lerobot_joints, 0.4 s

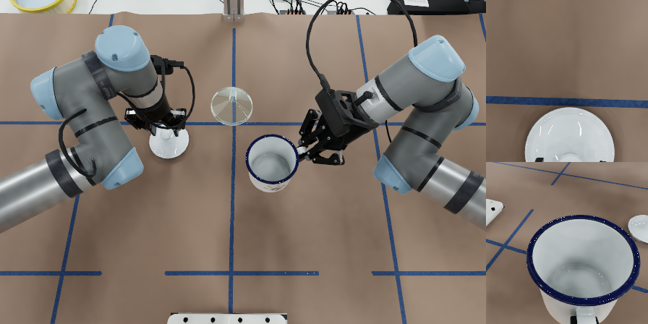R joints 45 -63 82 -31 146 -24, 443 -156 151, -21 61 -77, 94 33 0, 15. L joints -41 -133 -78 -98 -117 -59, 547 162 64, 0 0 -100, -2 -100 0, 51. Camera 189 -29 785, 35 -1 -94, -1 -100 1
{"right_j1.pos": 45.1, "right_j2.pos": -63.0, "right_j3.pos": 82.5, "right_j4.pos": -31.4, "right_j5.pos": 145.5, "right_j6.pos": -23.8, "right_grip.pos": 18, "left_j1.pos": -40.6, "left_j2.pos": -132.6, "left_j3.pos": -78.1, "left_j4.pos": -98.1, "left_j5.pos": -116.9, "left_j6.pos": -59.4, "left_grip.pos": 61}

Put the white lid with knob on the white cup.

{"right_j1.pos": 45.1, "right_j2.pos": -63.0, "right_j3.pos": 82.5, "right_j4.pos": -31.4, "right_j5.pos": 145.5, "right_j6.pos": -23.8, "right_grip.pos": 0, "left_j1.pos": -40.1, "left_j2.pos": -132.6, "left_j3.pos": -76.6, "left_j4.pos": -99.7, "left_j5.pos": -116.7, "left_j6.pos": -59.8, "left_grip.pos": 62}
